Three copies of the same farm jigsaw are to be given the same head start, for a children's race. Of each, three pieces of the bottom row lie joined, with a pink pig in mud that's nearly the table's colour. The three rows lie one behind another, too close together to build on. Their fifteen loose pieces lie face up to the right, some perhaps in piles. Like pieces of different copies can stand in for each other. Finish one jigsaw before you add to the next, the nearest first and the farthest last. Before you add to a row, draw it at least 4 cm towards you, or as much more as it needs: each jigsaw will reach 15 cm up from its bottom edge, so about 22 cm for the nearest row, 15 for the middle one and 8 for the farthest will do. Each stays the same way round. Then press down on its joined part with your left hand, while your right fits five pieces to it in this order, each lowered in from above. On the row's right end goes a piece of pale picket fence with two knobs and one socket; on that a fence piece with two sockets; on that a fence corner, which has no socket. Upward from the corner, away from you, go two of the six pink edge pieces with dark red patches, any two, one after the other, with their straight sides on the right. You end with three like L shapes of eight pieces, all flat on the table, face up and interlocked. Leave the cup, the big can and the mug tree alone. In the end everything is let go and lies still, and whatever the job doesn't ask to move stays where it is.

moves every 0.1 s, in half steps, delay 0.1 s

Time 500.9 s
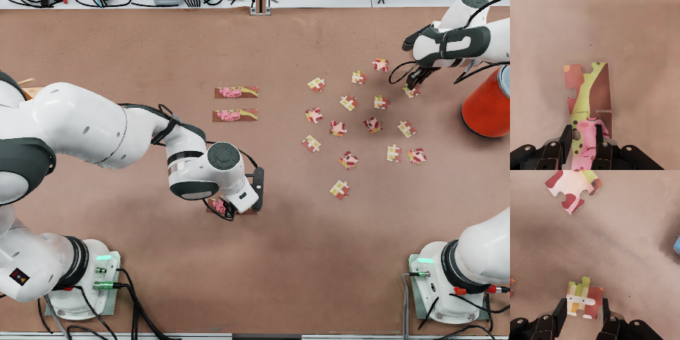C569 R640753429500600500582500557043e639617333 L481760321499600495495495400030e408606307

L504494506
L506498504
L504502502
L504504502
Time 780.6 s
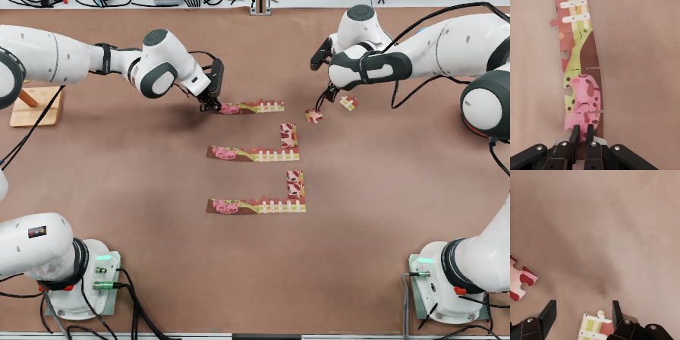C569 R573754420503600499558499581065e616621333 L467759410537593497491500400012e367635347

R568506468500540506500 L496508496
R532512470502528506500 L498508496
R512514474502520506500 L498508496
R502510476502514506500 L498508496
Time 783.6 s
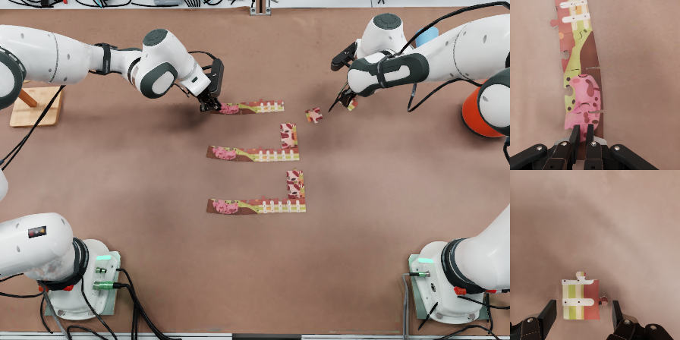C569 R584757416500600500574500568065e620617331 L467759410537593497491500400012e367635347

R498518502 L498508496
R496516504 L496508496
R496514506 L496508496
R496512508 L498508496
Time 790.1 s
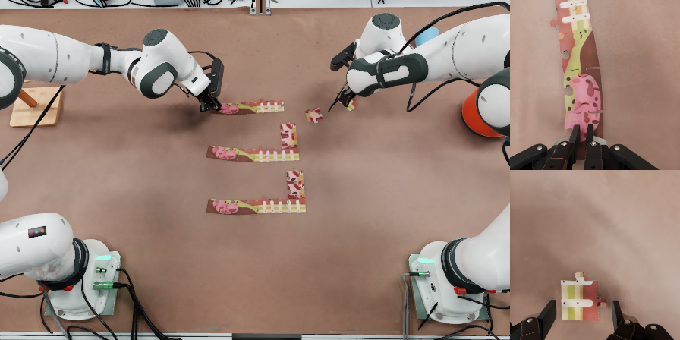C569 R584757416501600500574500568066e620617331 L467759410537593497491500400012e367635347

L496508496
L496508496
L498508496
L498508496
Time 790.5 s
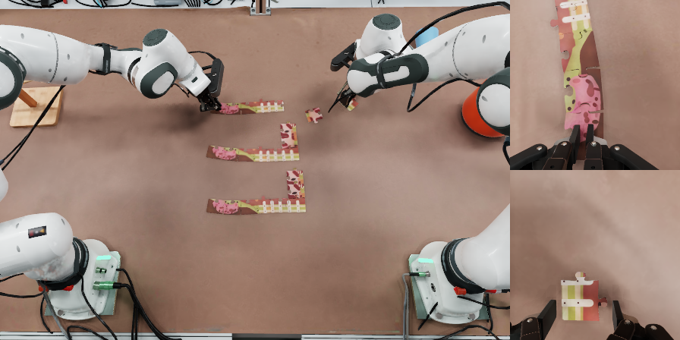C569 R584757416500600500574500568066e620617331 L467759410537593497491500400012e367635347

R498504500 L496508496
R498508500 L496508496
R498512500 L498508496
R498516500 L498508496
R498516500 L496508496
R498518502 L496508496
R498518504 L498508496
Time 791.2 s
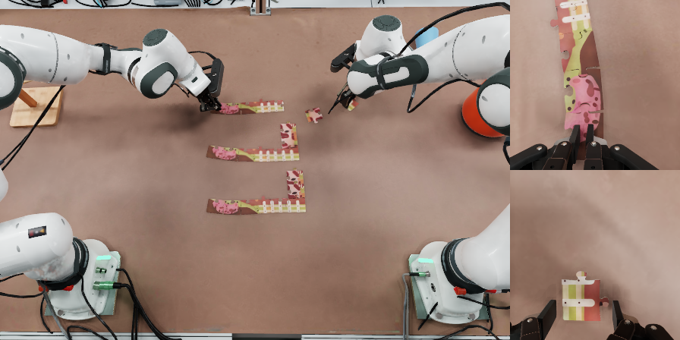C569 R584758415500600500574500568066e620617331 L467759410537593497491500400012e367635347

R498516504 L498508496
R498514506 L498508496
R498512506 L496508496
R498512506 L496508496
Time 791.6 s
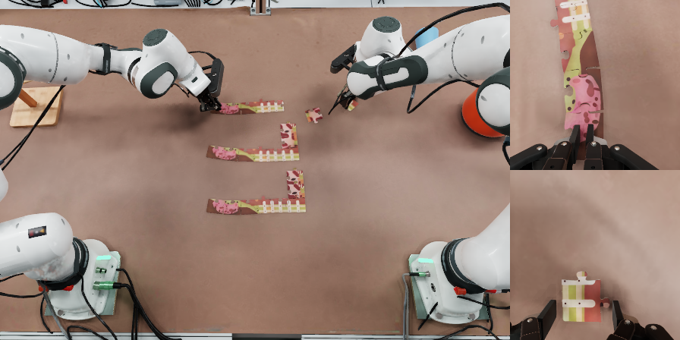C569 R584758415500600500574500568066e620617331 L467759410537593497491500400012e367635347

R498512506 L498508496
R498510506 L498508496
R498508506 L496508496
R498504508 L496508496
R498500508 L498508496
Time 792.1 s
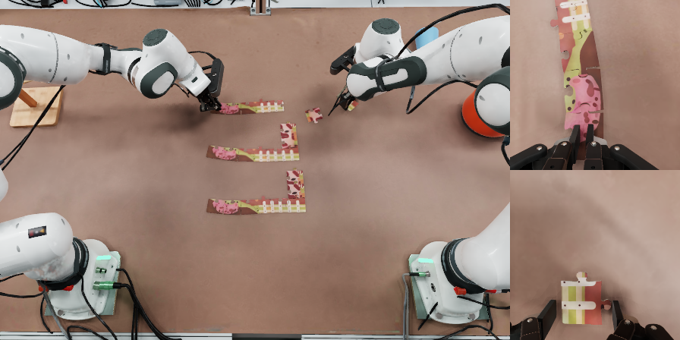C569 R584760415500600499574500568066e620618332 L467759410537593497491500400012e367635347

R498498508 L498508496
R498498506 L498508496
L496508496
L496508496
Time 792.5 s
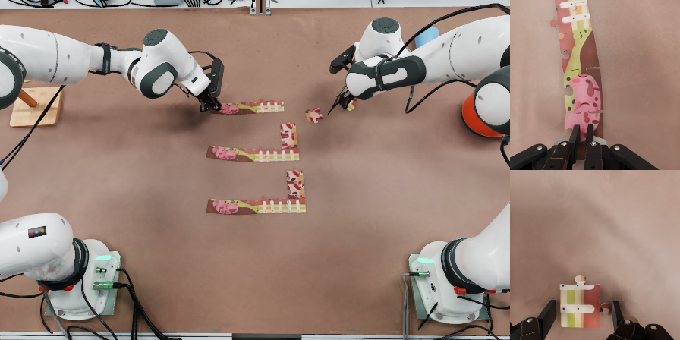C569 R584760416500600500574500568066e620618332 L467759410537593497491500400012e367635347

L498508496
L498508496
L496508496
L496508496
L498508496
L498508496
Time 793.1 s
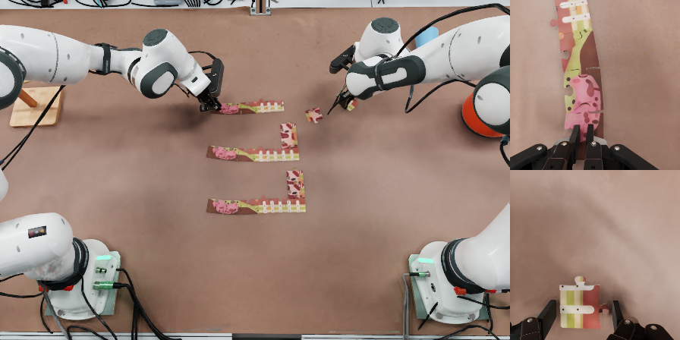C569 R584760416500600500574501568066e620619332 L467759410537593497491500400012e367635347

R500498500500502500477 L496508496
R500498500500502500477 L496508496
R500500500500502500478 L498508496
R500500498500500500489 L498508496
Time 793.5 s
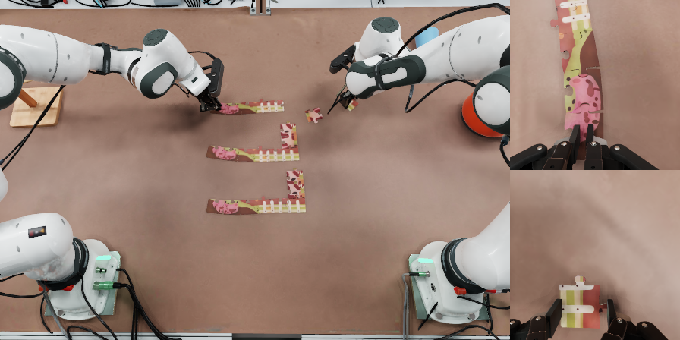C569 R584760416500600499574501567054e620619332 L467759410537593497491500400012e367635347

R500500498500500498489 L498508496
R500500498500500498489 L496508496
L496508496
L498508496
L498508496
L498508496
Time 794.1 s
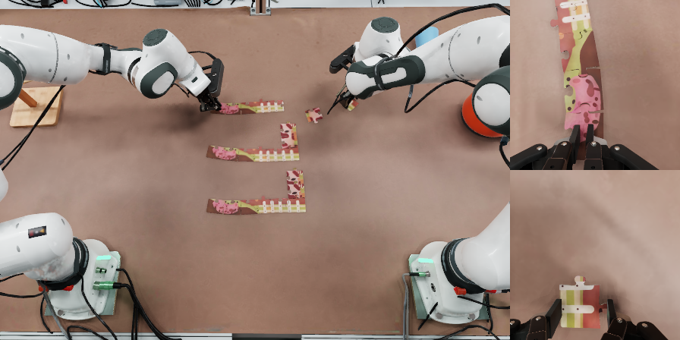C569 R584760416500600499574500567054e620619332 L467759410537593497491500400012e367635347

L496508496
L496508496
L496508496
L498508496
L498508496
L498508496
L496508496
L496508496
L496508496
L498508496
L498508496
L496508496
L496508496
R502492500 L498508496
R502486500 L498508496
R490474500502496500490 L496508496
R480462500502490500490 L496508496
R450458496502476500490 L498508496
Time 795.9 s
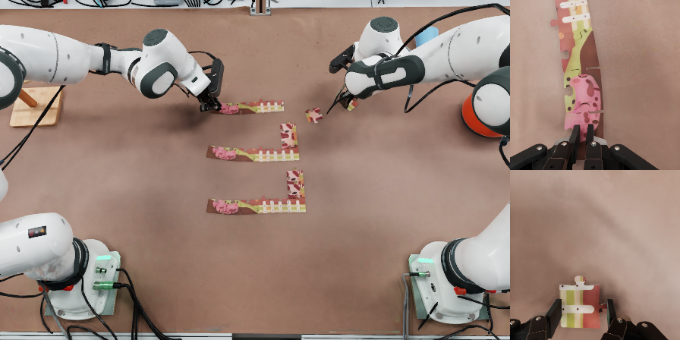C569 R583759416500600499574500568054e619618332 L467759410537593497491500400012e367635347

R424458494500464500490 L498508496
R390468490500446502490 L496508496
R370480490500434502490 L496508496
R356492494500426502490 L498508496
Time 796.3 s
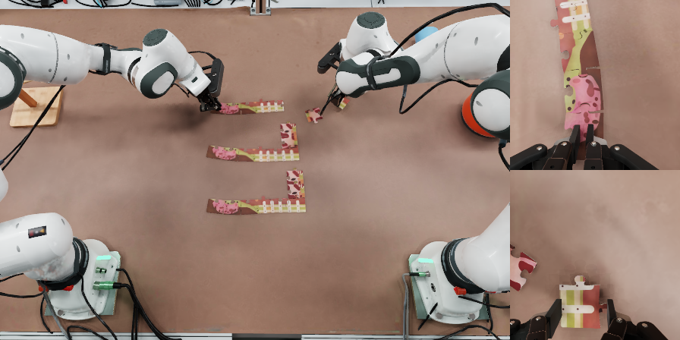C569 R572754414501600500561499579054e616618330 L467759410537593497491500400012e367635347

R350502498498424502490 L498508496
R348510502498424504490 L496508496
R350514508498424504490 L496508496
R368516510498432504490 L498508496
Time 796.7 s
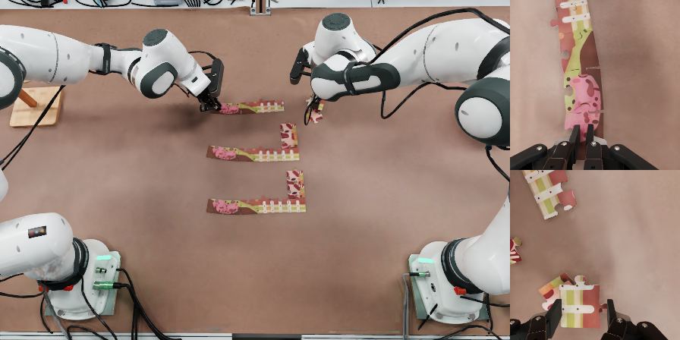C569 R550752411502600500529499596054e610621331 L467759410537593497491500400012e367635347

R386514512498442504490 L498508496
R420514514498458504490 L498508496
R446512516498470504490 L496508496
R470514516498480504490 L496508496
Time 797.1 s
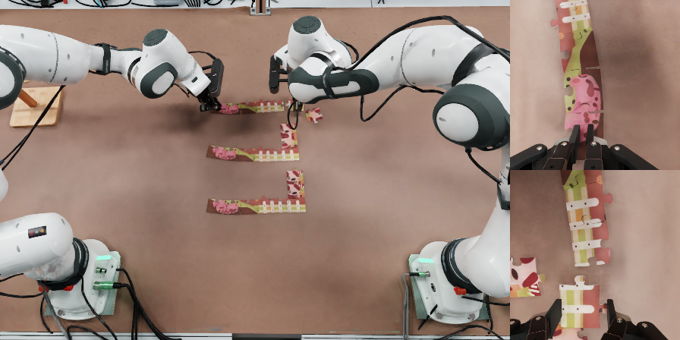C569 R534753410502600500504500600054e604628334 L467759410537593497491500400012e367635347

R484516514498486504490 L496508496
R490518512498490504490 L498508496
R490520508498492504490 L498508496
R490518508500492504490 L496508496
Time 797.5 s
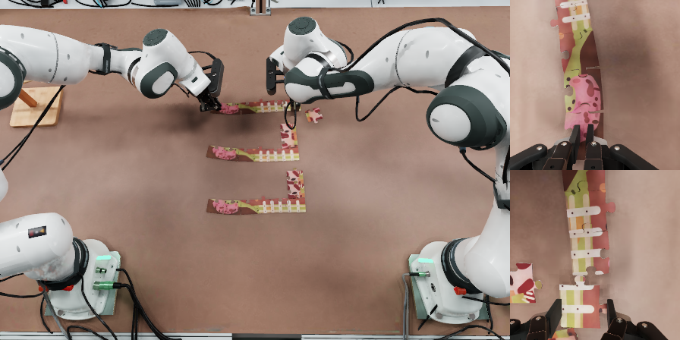C569 R533755411502600500500500600054e603631335 L467759410537593497491500400012e367635347

R490514508500492504490 L496508496
R488510510500492506490 L496508496
R488506510500494506490 L498508496
R488504510500494506490 L498508496
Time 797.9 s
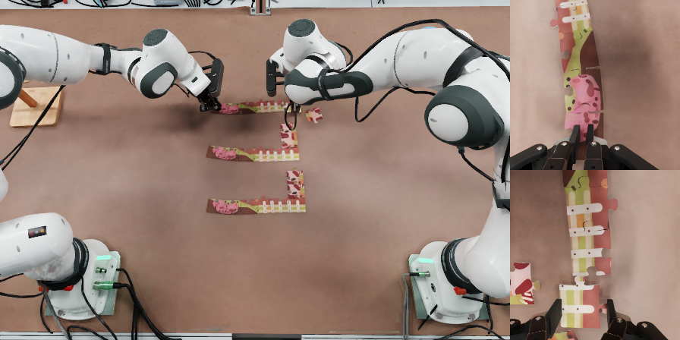C569 R533756411503600499500501600054e603632336 L467759410537593497491500400012e367635347

R488504510500494506490 L498508496
R488504510500494506490 L496508496
R488504510500494506490 L496508496
R490504506500496504490 L498508496
R494504502 L498508496
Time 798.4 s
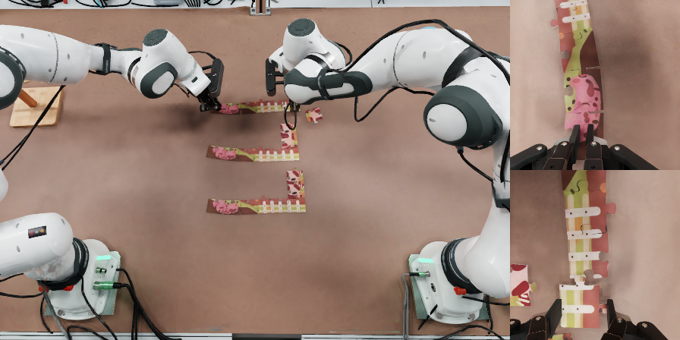C569 R532757412502600500497500600054e603632336 L467759410537593497491500400012e367635347

L496508496
L496508496
L496508496
L498508496
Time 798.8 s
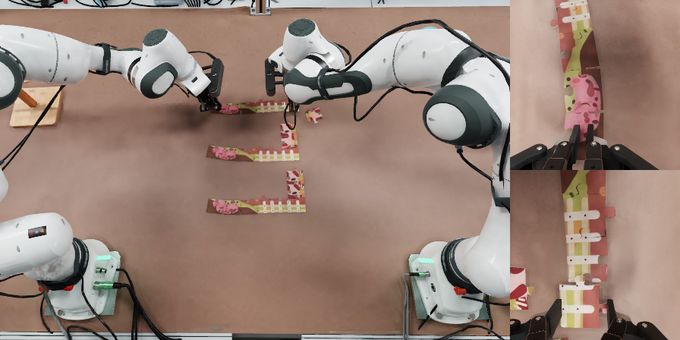C569 R531757412500600500497500600054e603633337 L467759410537593497491500400012e367635347

L496508496
L496508496
R502502502 L498508496
R502506504 L496508496
R502508506 L496508496
R502512508 L498508496
R500512508 L496508496
R500512510 L496508496
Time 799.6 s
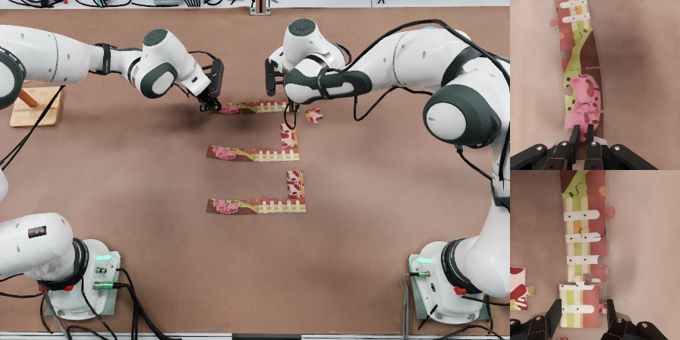C569 R531758412500600499497501600054e603634337 L467759410537593497491500400012e367635347

R500510510 L498508496
R502506508 L498508496
R502504506 L496508496
R502504506 L496508496
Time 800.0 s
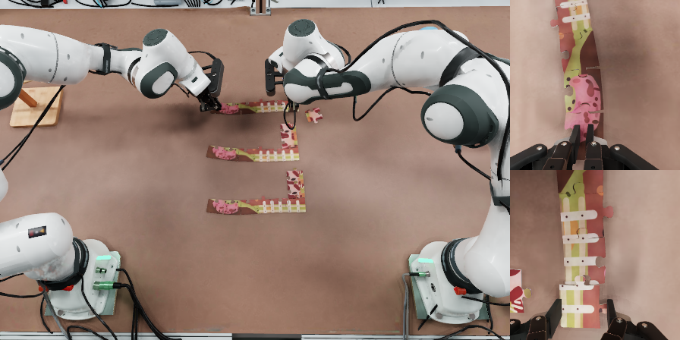C569 R531759413500600499497501600054e603635337 L467759410537593497491500400012e367635347

R502502506 L498508496
R502502504 L498508496
R502502504 L496508496
L496508496
L498508496
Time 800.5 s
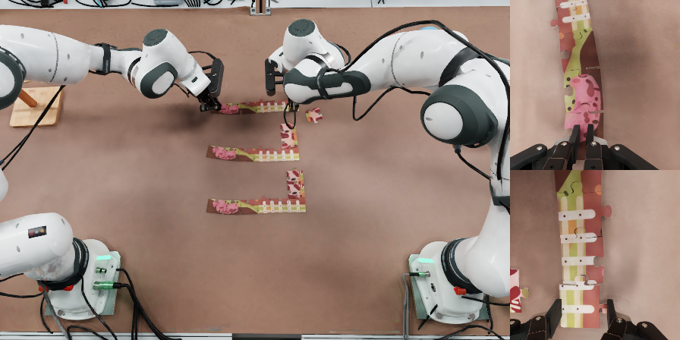C569 R531759413500600500497500600054e603635338 L467759410537593497491500400012e367635347

L498508496
L496508496
L496508496
L498508496
R500504498500500500514 L498508496
R500506498500500500505 L496508496
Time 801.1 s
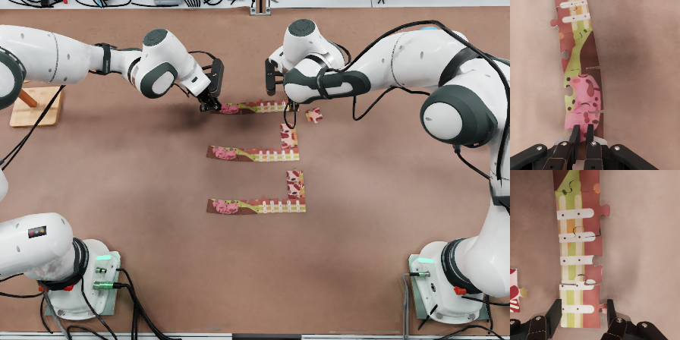C569 R531759414500600500497500600054e603635338 L467759410537593497491500400012e367635347

R500506498500500500505 L496508496
R500504500500500500495 L498508496
L498508496
R498502504 L496508496
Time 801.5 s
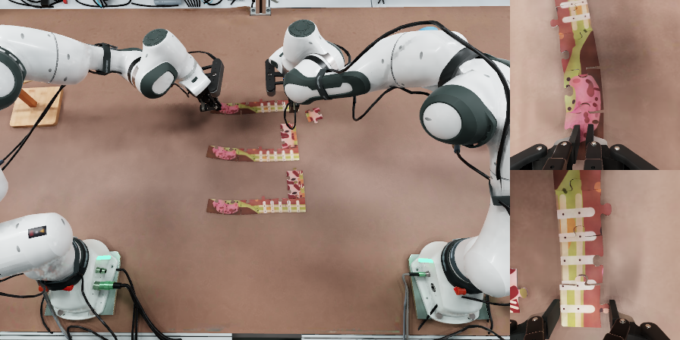C569 R531760414500600499497501600058e603635338 L467759410537593497491500400012e367635347

R498500504 L496508496
R498502506 L498508496
R498502506 L498508496
R498502506 L496508496
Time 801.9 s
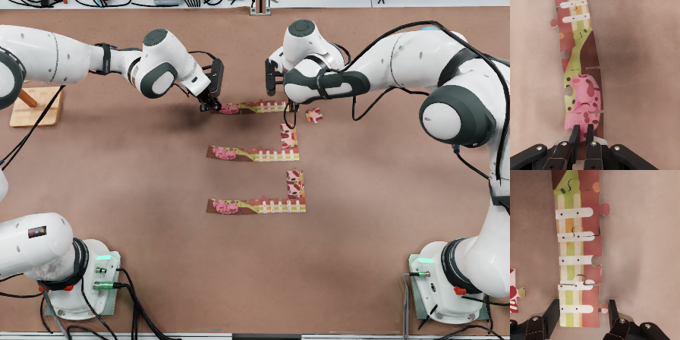C569 R531760414500600500497500600058e603636338 L467759410537593497491500400012e367635347

R498500504 L496508496
R498500504 L496508496
L496508496
L498508496
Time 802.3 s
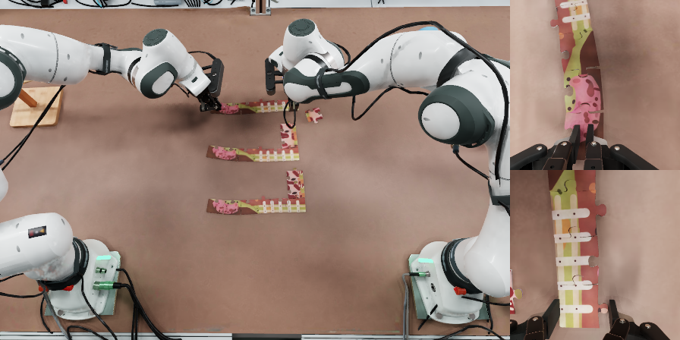C569 R531760415500600500497500600058e602636338 L467759410537593497491500400012e367635347

L498508496
L496508496
L496508496
L498508496
L496508496
L496508496
L498508496
L498508496
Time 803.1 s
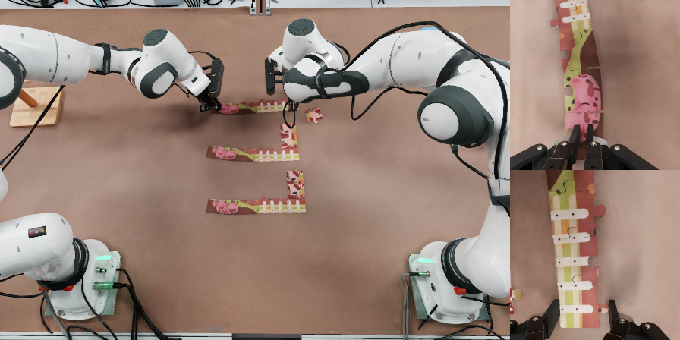C569 R531760415500600500497500600058e602636338 L467759410537593497491500400012e367635347

L496508496
L496508496
L496508496
R500492500500500500506 L498508496
R500482500500500500506 L496508496
R510468504500500500506 L496508496
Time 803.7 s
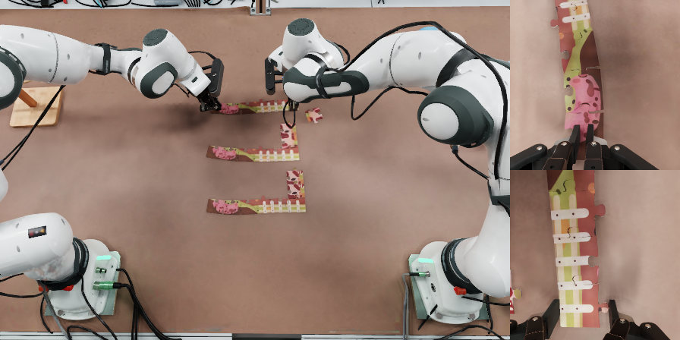C569 R531760415500600500497500600061e602636338 L467759410537593497491500400012e367635347

R522458508500502500500 L498508496
R554452518500506500500 L496508496
R582450530498508502500 L496508496
R620462542498512502500 L496508496
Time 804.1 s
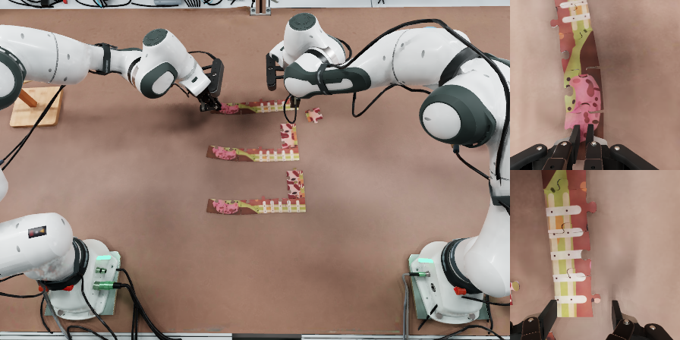C569 R534756418501600501498499600064e604635338 L467759410537593497491500400012e367635347

R646474548496514504500 L498508496
R660486546496516504500 L496508496
R662490541496518504500 L496508496
R656490542496518506500 L498508496
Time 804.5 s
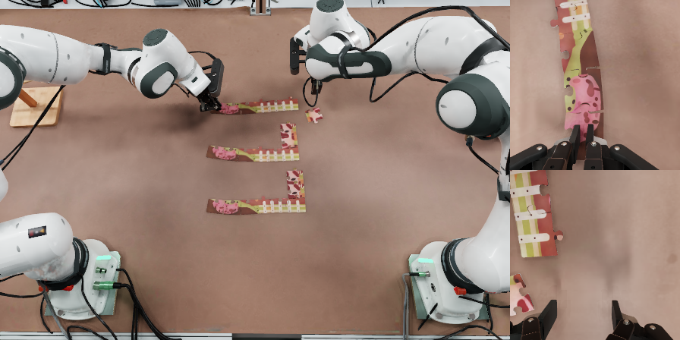C569 R554753430503600501504499600064e612633340 L467759410537593497491500400012e367635347

R648490542498518506500 L496508496
R646488542498518506500 L496508496
R644490544498518506500 L496508496
R642488548500518508500 L498508496
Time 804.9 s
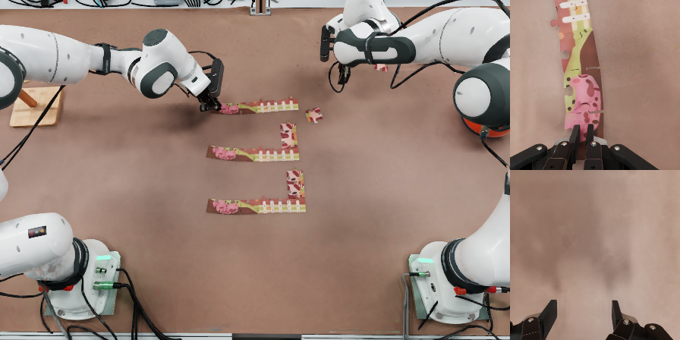C569 R579753440503600500512500599064e621632343 L467759410537593497491500400012e367635347

R642488554500518508500 L496508496
R636488558500518508500 L496508496
R632492560500518508500 L498508496
R606500552498514508500 L496508496
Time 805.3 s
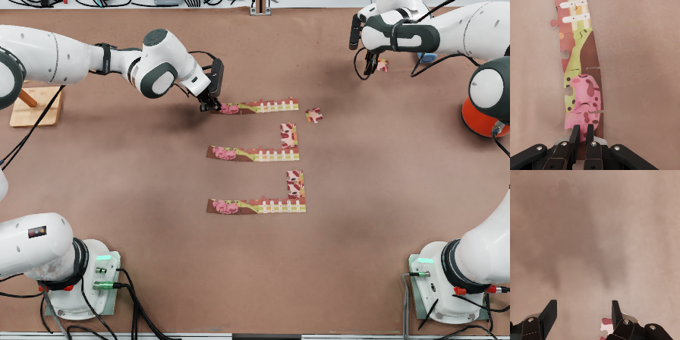C569 R603752448503600501520499598064e629633345 L467759410537593497491500400012e367635347

R584508546498512508500 L496508496
R548518532498510508500 L496508496
R522524522498508508500 L496508496
R502528510498504508500 L496508496
